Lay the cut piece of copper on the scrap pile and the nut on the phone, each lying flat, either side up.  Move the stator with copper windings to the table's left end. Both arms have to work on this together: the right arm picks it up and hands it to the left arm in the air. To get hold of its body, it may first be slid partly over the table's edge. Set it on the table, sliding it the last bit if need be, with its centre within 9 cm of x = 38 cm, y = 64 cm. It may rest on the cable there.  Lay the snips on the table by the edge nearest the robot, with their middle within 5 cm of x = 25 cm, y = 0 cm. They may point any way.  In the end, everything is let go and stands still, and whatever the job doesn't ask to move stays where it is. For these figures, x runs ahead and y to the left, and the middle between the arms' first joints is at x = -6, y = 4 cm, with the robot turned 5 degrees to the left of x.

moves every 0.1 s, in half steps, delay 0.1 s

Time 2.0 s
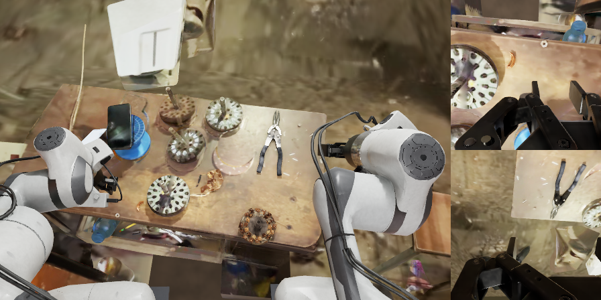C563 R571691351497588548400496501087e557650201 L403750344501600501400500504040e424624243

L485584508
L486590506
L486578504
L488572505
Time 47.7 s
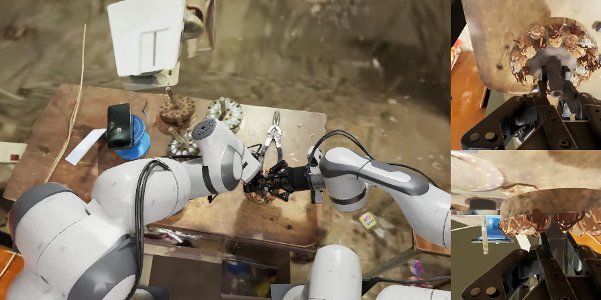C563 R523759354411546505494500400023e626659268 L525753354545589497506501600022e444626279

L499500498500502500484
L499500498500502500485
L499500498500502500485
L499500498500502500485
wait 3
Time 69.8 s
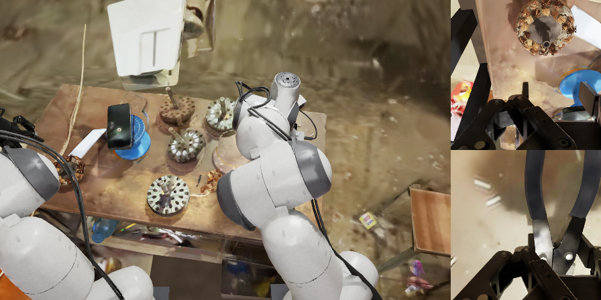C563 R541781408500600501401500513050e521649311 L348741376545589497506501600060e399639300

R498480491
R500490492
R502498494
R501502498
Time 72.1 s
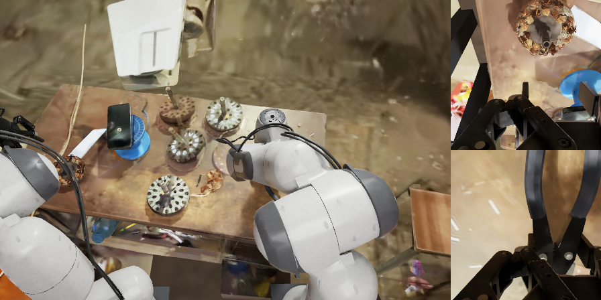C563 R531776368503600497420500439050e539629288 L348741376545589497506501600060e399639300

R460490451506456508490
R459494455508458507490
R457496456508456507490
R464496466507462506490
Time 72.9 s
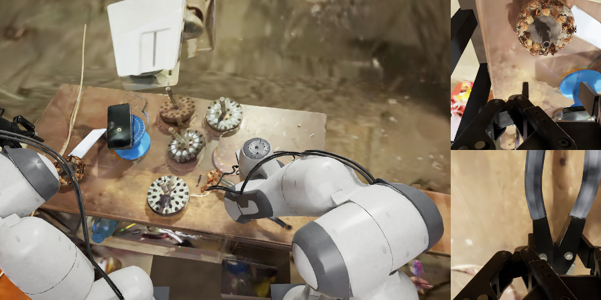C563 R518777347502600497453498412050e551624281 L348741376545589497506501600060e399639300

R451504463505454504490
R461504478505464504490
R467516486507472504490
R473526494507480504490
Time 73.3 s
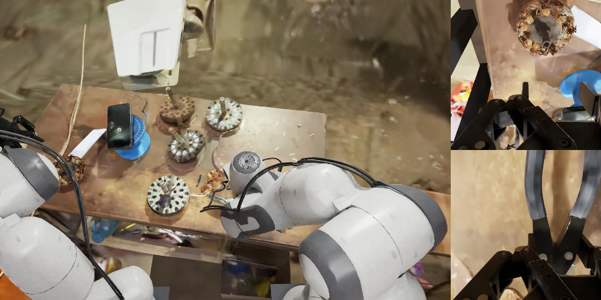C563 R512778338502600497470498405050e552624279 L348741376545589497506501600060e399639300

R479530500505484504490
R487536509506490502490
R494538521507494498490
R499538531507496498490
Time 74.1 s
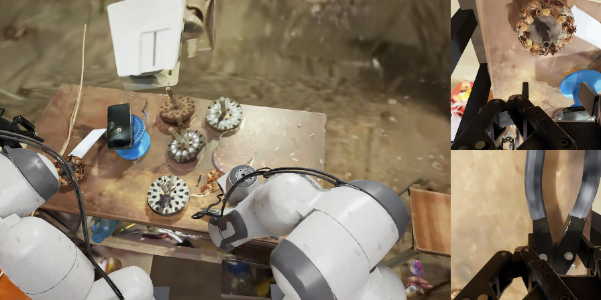C563 R509785332499600496478496402050e541626280 L348741376545589497506501600060e399639300

R504526543507500498490
R505524541507500498490
R505520541507500498490
R503514540507500498490
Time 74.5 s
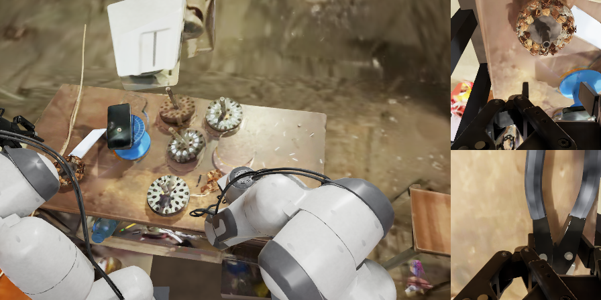C563 R509787333499600497478497402050e537627281 L348741376545589497506501600060e399639300

R503512538506500500490
R501510538506500500490
R502508536506500500490
R502508536506500500490
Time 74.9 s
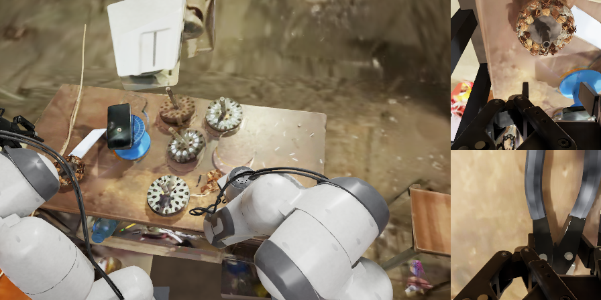C563 R509788333500600497478497402050e536627281 L348741376545589497506501600060e399639300

R502508534506500500490
R502508534506500500490
R502508534506500500490
R502508534506500500490
R502508534506500500490
R504508530507500498490
R504508522
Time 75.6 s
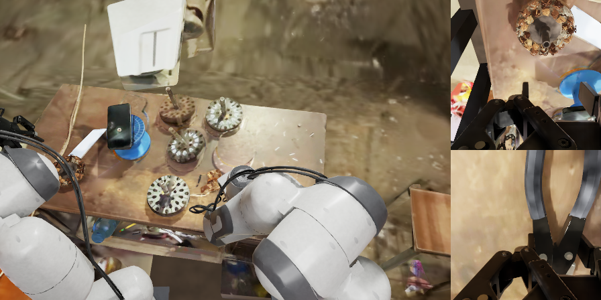C563 R509788335499600498478498402050e535628282 L348741376545589497506501600060e399639300

R501506511
R499504504
hold
hold
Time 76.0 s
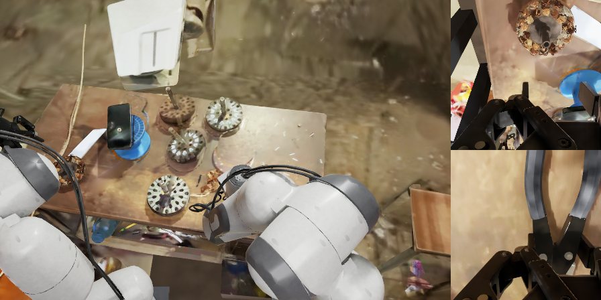C563 R509789337500600500478500402050e533629283 L348741376545589497506501600060e399639300

hold
hold
R499500502500500500531
R499500502500500500531
R500500500500500500531
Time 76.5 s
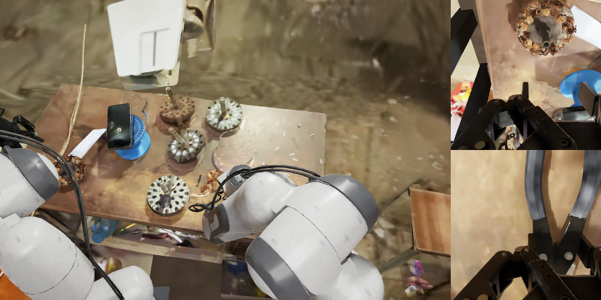C563 R509789337500600500478500402053e532629283 L348741376545589497506501600060e399639300

R501500498500500500524
R504502495498500499515
R504502495498500499506
R504502493
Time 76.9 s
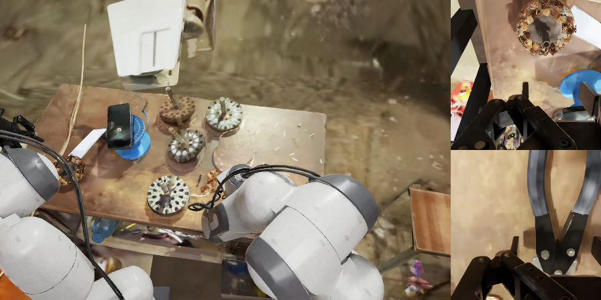C563 R508789338500600501478501402081e533629283 L348741376545589497506501600060e399639300

R506502493
R506502493
R506502493
R506502493
R506502493
R506502493
R506502493
R506502493
R504456493
R504408495
R498362493e736458450
R490328485498504506500e782466429
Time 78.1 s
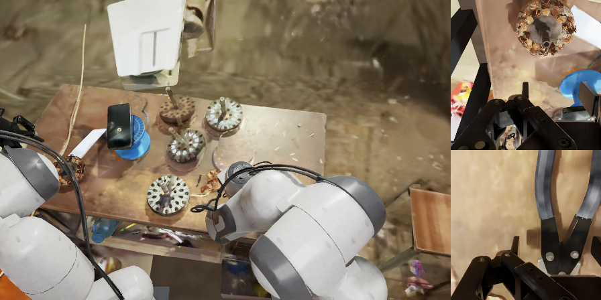C563 R510786340503600501480501402080e538627282 L348741376545589497506501600060e399639300

R491350481500506508500e749476434
R495336488502506509500e741496419
R500334492503506509500
R500380492503506505500
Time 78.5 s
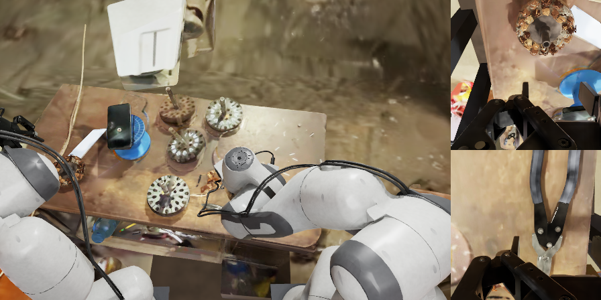C563 R509766338502600498480499402080e565623275 L348741376545589497506501600060e399639300

R499422496505504504500
R501464496504504499500
R504490499506504495500
R504500499504504495500
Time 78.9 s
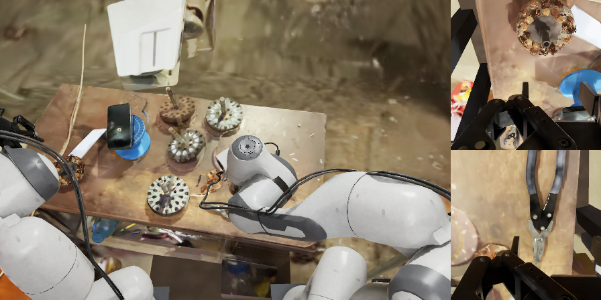C563 R508754338497600498480498402080e581625268 L348741376545589497506501600060e399639300

R504502499504504495500
R504502499504504495500
R504502499504504495500
R504502499504504495500
R504500501504504495500
R504500501504504495500
R504500501504502495500
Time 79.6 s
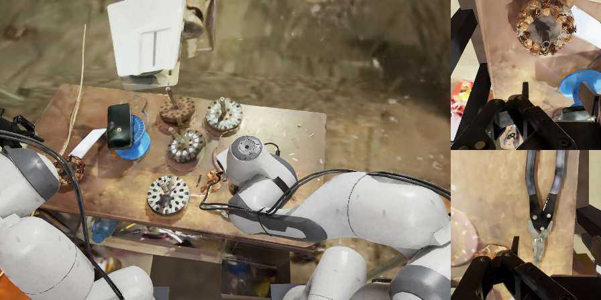C563 R509754337498600498479498402080e581626267 L348741376545589497506501600060e399639300

R504500501504502495500
R504500501504502495500
hold
hold
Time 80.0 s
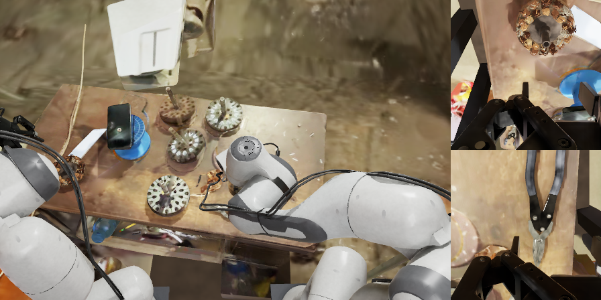C563 R509754337498600498479498402080e581626267 L348741376545589497506501600060e399639300

hold
hold
hold
hold
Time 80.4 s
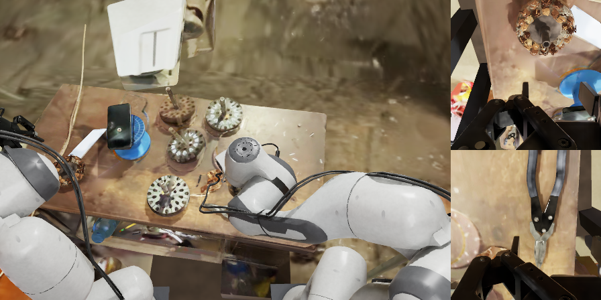C563 R509754338500600500478500402080e581625267 L348741376545589497506501600060e399639300

hold
hold
hold
hold
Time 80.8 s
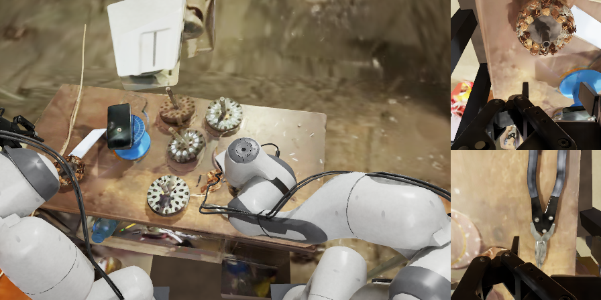C563 R509754338500600500478500402080e581625267 L348741376545589497506501600060e399639300

done
